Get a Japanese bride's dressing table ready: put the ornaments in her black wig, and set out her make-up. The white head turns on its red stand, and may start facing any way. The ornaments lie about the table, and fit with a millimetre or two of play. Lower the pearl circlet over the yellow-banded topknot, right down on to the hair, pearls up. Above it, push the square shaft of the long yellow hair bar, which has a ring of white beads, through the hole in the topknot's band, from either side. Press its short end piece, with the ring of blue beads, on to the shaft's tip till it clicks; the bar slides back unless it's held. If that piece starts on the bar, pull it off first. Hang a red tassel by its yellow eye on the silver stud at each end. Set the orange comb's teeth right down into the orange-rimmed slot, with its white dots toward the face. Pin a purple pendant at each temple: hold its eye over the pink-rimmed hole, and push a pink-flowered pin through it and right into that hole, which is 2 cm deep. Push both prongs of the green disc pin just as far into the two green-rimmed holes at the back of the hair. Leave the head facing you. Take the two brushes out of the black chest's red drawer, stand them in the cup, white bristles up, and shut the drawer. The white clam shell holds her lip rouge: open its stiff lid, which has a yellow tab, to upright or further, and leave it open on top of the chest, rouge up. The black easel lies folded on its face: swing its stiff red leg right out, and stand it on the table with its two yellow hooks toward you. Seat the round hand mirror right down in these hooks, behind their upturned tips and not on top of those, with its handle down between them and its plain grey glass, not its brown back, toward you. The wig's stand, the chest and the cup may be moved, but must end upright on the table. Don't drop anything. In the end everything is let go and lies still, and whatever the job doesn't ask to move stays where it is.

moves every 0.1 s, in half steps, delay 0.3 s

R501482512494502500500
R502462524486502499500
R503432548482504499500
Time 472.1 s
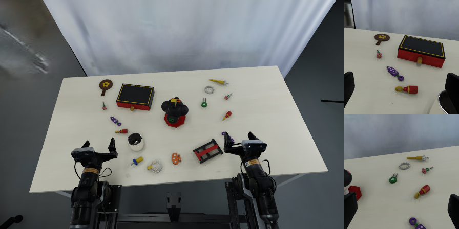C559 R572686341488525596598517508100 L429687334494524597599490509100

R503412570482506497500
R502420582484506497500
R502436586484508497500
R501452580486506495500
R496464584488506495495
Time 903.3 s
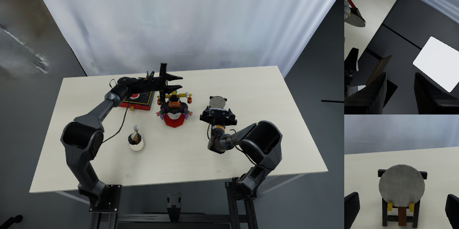C559 R559698380518530594598498482094 L513656387591527532505416554028

hold
hold
hold
hold
hold
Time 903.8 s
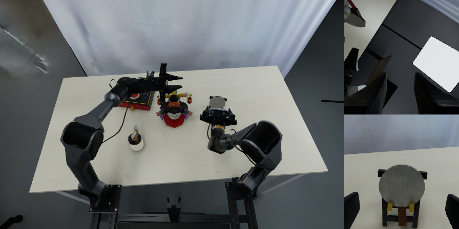C559 R559698380518530594598498482094 L513656387591527532505416554028

done
